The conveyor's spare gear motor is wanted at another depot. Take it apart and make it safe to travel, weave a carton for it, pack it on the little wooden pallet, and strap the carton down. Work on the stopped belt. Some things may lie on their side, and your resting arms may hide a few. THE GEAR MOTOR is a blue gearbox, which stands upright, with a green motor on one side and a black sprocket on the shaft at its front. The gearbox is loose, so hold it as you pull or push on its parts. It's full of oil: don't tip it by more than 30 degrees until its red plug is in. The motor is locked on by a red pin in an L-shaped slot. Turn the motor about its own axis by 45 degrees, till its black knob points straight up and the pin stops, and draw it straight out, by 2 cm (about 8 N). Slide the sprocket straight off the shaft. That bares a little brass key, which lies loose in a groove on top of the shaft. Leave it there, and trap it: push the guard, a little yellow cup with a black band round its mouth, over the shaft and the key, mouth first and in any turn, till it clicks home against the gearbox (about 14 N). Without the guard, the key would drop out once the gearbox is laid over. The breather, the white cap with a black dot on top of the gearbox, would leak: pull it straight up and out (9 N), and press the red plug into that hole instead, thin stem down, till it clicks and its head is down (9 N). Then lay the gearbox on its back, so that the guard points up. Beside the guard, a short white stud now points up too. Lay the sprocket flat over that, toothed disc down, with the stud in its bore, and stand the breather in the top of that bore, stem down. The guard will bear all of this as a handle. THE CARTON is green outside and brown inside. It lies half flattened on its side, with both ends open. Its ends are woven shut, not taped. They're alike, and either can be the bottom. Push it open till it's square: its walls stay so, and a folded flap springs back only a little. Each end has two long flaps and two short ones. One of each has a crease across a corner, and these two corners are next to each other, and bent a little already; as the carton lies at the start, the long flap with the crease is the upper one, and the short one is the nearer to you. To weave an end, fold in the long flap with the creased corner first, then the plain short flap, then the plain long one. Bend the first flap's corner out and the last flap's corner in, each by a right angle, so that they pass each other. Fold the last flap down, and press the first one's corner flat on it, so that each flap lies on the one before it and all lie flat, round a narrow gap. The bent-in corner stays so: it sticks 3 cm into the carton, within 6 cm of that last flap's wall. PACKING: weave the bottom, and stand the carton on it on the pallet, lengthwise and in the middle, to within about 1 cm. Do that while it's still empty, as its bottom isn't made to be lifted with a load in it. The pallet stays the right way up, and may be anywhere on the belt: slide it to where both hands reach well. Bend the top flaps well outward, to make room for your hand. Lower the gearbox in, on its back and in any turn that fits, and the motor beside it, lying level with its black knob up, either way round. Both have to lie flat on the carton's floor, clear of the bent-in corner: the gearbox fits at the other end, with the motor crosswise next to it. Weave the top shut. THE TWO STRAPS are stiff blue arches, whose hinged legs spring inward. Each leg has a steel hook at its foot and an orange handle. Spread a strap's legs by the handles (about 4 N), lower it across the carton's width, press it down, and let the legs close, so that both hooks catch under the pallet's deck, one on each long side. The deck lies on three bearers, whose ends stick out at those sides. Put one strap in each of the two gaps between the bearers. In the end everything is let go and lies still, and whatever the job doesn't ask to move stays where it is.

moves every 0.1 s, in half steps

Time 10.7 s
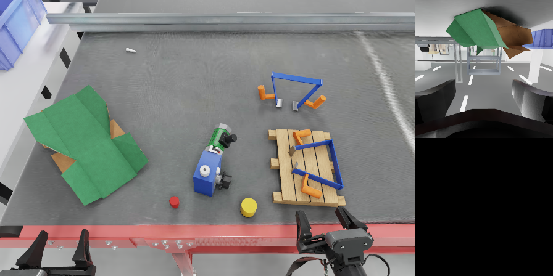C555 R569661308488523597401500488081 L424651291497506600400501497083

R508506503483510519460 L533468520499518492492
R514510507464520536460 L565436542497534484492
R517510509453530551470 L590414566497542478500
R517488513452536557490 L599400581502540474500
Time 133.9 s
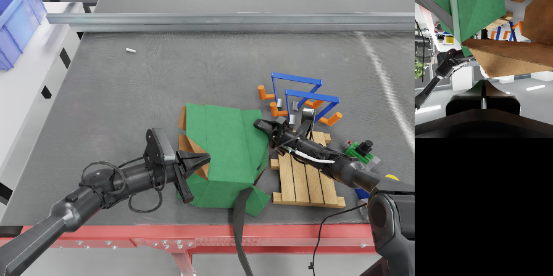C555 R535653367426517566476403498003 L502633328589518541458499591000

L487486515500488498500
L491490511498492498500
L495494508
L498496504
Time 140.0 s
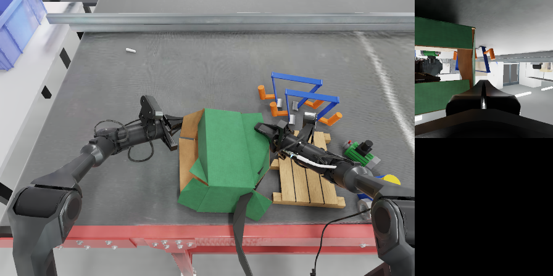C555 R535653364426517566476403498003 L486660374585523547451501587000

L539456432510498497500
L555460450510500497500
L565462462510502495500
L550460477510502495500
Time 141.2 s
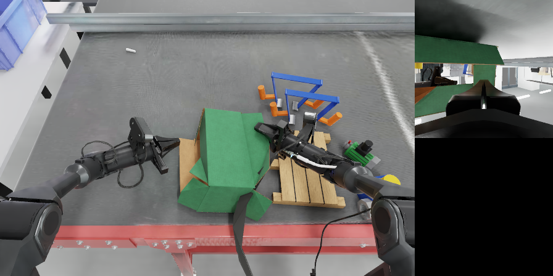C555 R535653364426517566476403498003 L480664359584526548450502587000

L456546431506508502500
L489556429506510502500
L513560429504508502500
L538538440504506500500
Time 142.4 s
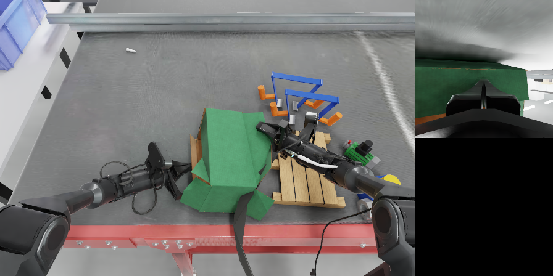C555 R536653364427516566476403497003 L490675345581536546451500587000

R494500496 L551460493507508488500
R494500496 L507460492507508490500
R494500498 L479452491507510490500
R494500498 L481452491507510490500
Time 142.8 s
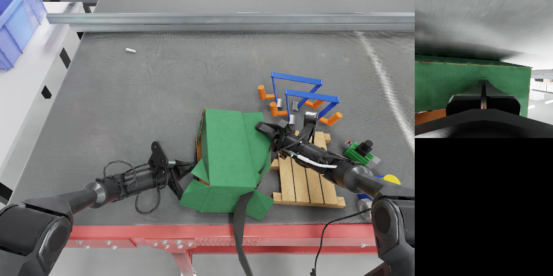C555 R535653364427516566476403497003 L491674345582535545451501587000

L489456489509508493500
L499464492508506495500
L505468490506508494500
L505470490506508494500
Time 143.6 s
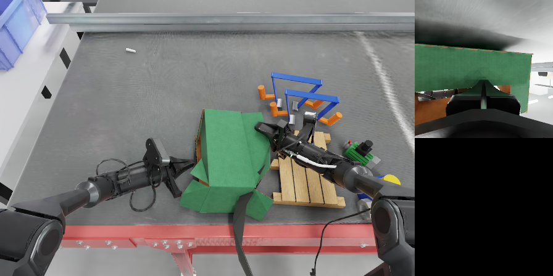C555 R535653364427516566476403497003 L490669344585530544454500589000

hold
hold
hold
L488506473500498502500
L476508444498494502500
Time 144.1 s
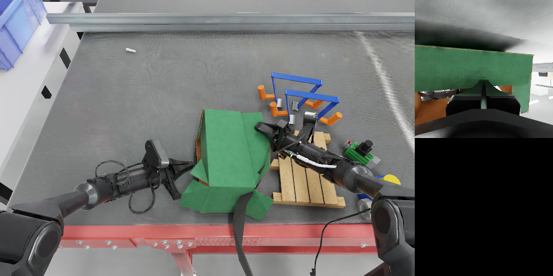C555 R535653364427516566476403497003 L489669341584531544454500589000

L459510423498490500500
L447510414498486498500
L442510408498484498500
L442512402498484498500
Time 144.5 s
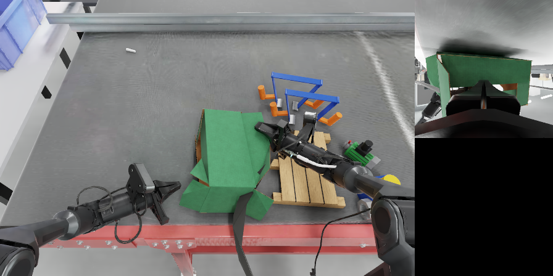C555 R535653364427516566476403497003 L482670328581532548449500586000

L481510399498484498500
L517508399498484500500
L555512429498486500500
L573522461498486502500
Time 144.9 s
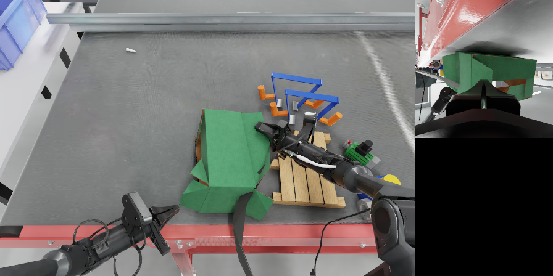C555 R535653364427516566476403497003 L483669310577530557441500581000

L553528516498488502500
L529530554496492502500
L525530574
L535524574
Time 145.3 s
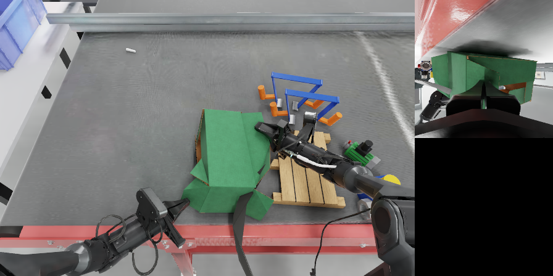C555 R535653364427516566476403497003 L489671318573530561436500577000

L550526557
L561526542498504502500
L549524521
L534520508
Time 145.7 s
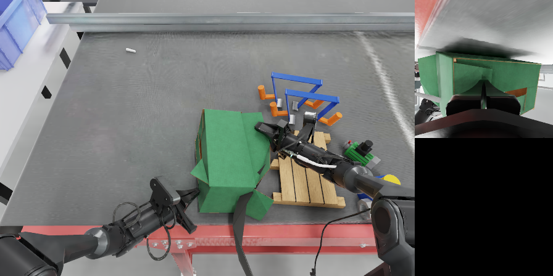C555 R535653364427516566476403497003 L494673325573530562435500576000

L494510502
L464500502498508502500
L457474513498510502500
L464448524498512500500
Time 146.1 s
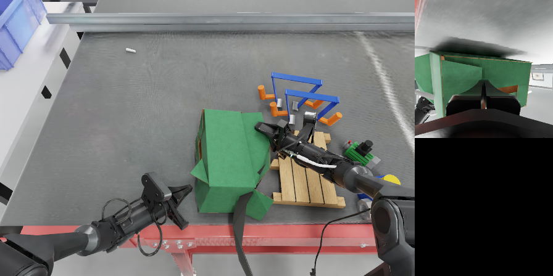C555 R535653364427516566476403497003 L489672326573531562435500576000

L478430535498512502500
L483422541498510502500
L497416540498508504500
L510414535496508504500
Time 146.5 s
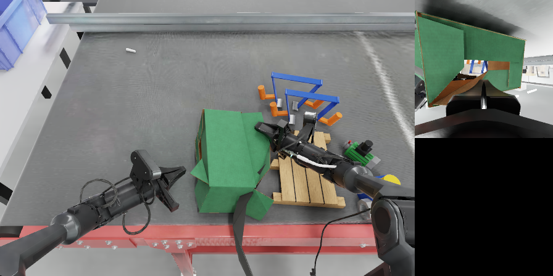C555 R535653364427516566476403497003 L486656333576529558440499580000

L533426518496506504500
L550438503494504504500
L555476486496502504500
L552506475496502504500
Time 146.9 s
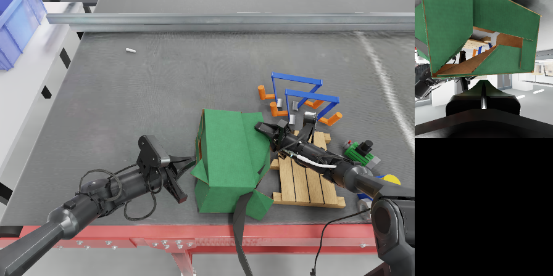C555 R535653364427516566476403497003 L493645333579529554444500583000

L522534477
L495550484496496504500
L483558485496496504500
L485554483
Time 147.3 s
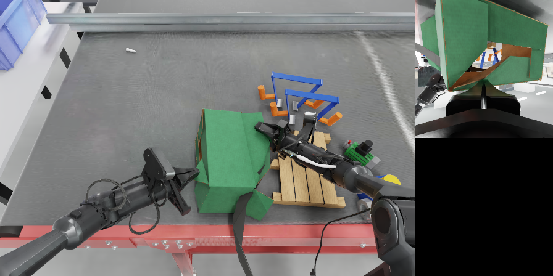C555 R535653364427516566476403497003 L495651328579531553445499583000

L499552484
L511552485
L523546491
L535544492
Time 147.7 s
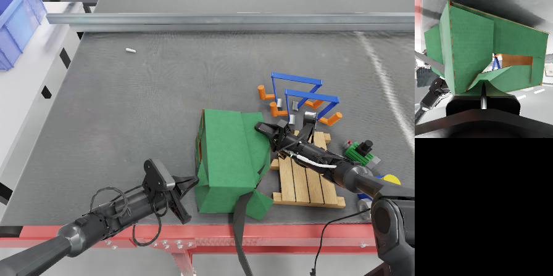C555 R535653364427516566476403497003 L495656325578530554443498582000

L540538497
L542534497496502500500
L530526498
L520520497
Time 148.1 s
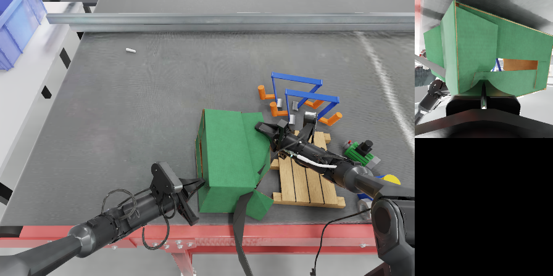C555 R535653364427516566476403497003 L498658325578529556442499581000

L520518497
L522516495498506502500
L502512494498504502500
L484510493498504504500
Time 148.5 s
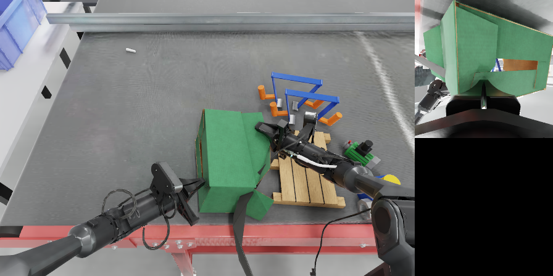C555 R535653364427516566476403497003 L498658325578529556442499581000

L484510495496504504500
L492508495
L502506498
L506508498
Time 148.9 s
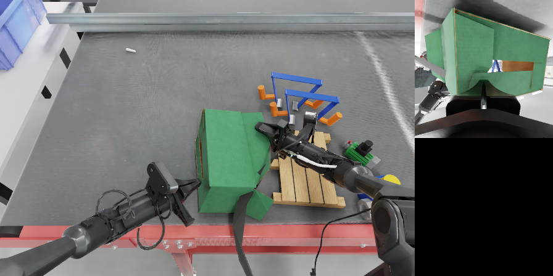C555 R535653364427516566476403497003 L496658324578530555442499582000

L506508498
L506508498
L504506498
L504506500
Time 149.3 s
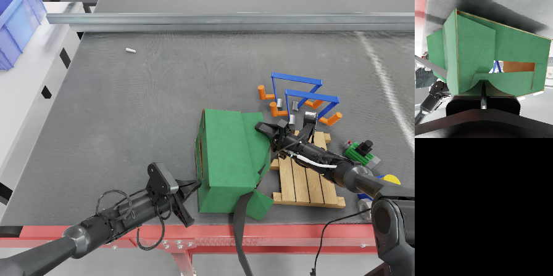C555 R535653364427516566476403497003 L496658324578531554443499582000

L504504500
L502504502
L502502502
hold
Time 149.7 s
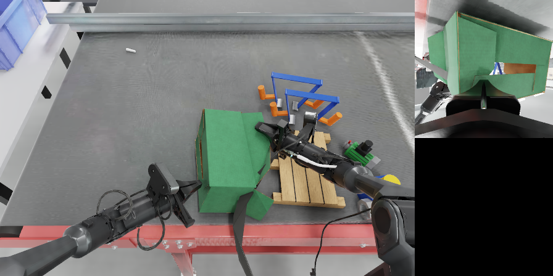C555 R535653364427516566476403497003 L496659324578531554443500582000

hold
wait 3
L489516477498494500500
L479534455494486500500
L482550431496484502500
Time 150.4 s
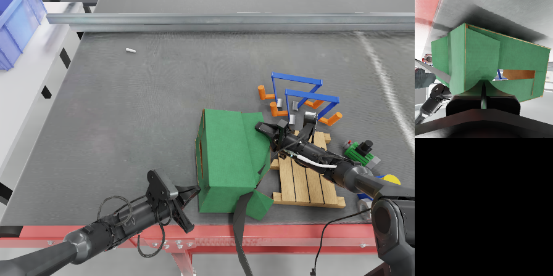C555 R535653364427516566476403497003 L495663319576533556440503580000

L489550421498484504500
L515550431500484506500
L534550442500482506500
L552552465497476508500
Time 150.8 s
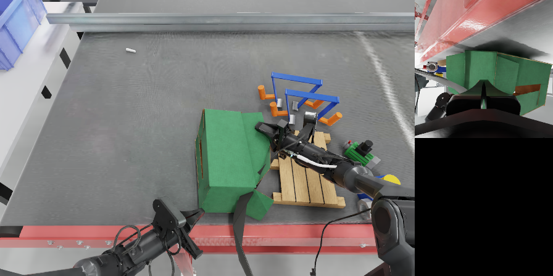C555 R535653364427516566476403497003 L499671308570536562433503574000

L559558482495470510500
L564554502493462510500
L569546515495454508500
L549530521498464506500
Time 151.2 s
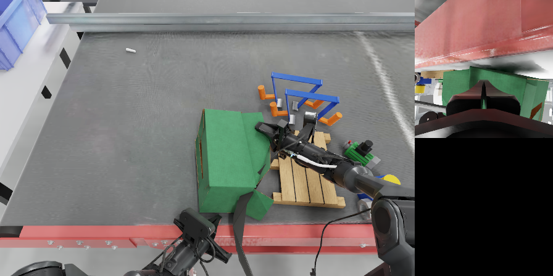C555 R535653364427516566476403497003 L510680309553542574418503557000

L527516522500476506500
L515506521502488504500
L517502519504492504500
R498500496 L513496519506498504500
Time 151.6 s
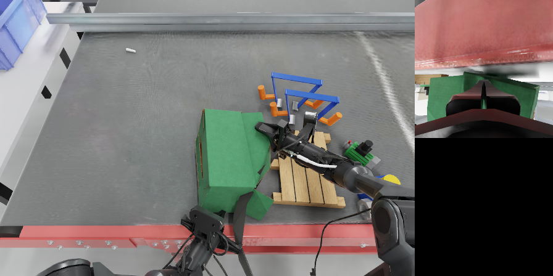C555 R535653364427516566476403498003 L512683313543544579411503546000

R494500494500496500498 L507490520506500504500
R493500491 L503486522506502502500
R493500491 L498486528506502500500
R493502491 L496488528506502500500
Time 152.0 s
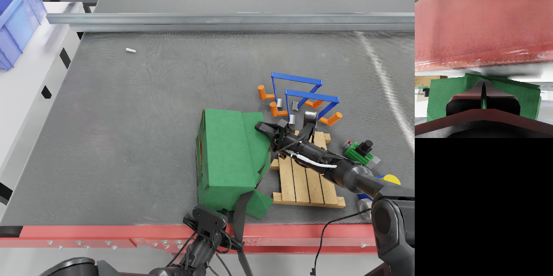C555 R535653364427516566476403498003 L513684314542544579411502546000

R493502491 L496488528506502500500
R493502491 L497488522
R493502491 L497490516
R496502496500498500498 L503494490502502500500
